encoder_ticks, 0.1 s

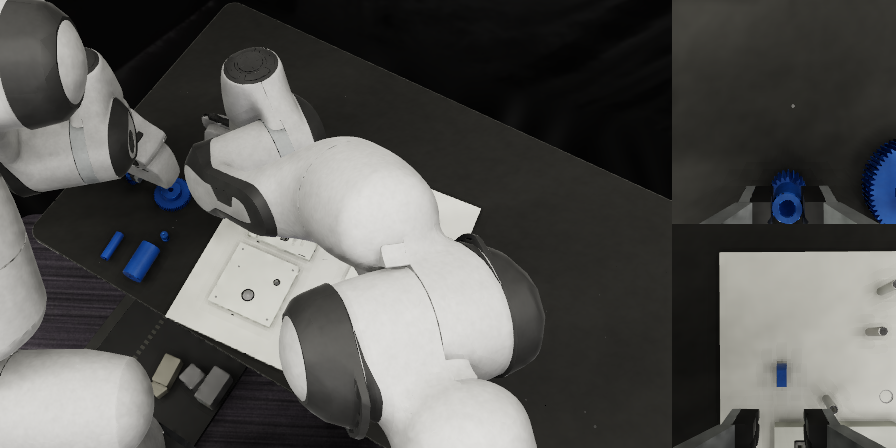R joints 39 51 14 -85 -15 134 97, 464 293 73, 0 0 -100, 11 -99 0, 25. L joints 32 28 3 -141 -8 169 81, 374 524 24, 0 0 -100, 11 -99 0, 15. Camera 37 -89 1035, 38 23 -89, 52 -86 0
2486,2627,2203,1085,1876,3570,3147,25,2413,2364,2082,442,1960,3966,2966,15

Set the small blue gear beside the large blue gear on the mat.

2484,2658,2201,1123,1878,3562,3131,26,2412,2363,2082,444,1960,3964,2965,32
